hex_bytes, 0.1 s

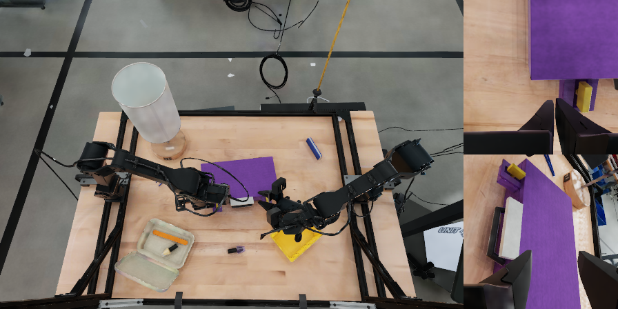R 92 921 254, -74 49 46, -9 -75 66, 33. L -96 973 246, 13 99 3, 98 -13 13, 0. Camera 1055, -1 91 41, 100 1 0

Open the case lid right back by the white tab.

8467F784A80080080092280B7AA7F3794801801FFF
